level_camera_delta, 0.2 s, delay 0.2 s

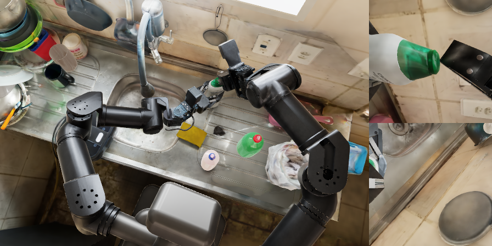R 129 930 433, -26 82 51, 89 0 46, 0. L 124 1038 426, 76 18 63, 64 0 -77, 47. Camera 1201, -1 96 26, 100 1 0

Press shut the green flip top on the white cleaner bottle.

R501520497498499499500 L500500500500500500458
